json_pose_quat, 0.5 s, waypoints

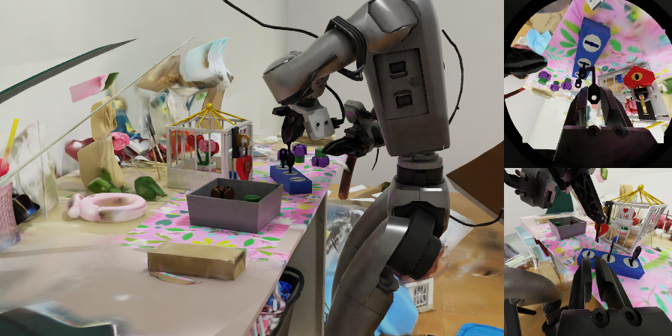R 125 -88 78, 68 72 -14, 73 -68 1, 7. L 197 -33 112, 34 -41 -85, 67 74 -9, 17. Camera -66 1226 368, 26 -94 -24, -96 -26 0
{"right": {"position": [0.125, -0.088, 0.078], "rotation": [0.258, -0.693, -0.302, -0.602], "gripper": 0.007}, "left": {"position": [0.197, -0.033, 0.112], "rotation": [0.239, 0.335, 0.901, -0.137], "gripper": 0.017}}

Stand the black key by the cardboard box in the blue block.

{"left": {"position": [0.175, -0.027, 0.094], "rotation": [0.251, 0.475, 0.830, -0.149], "gripper": 0.000}}
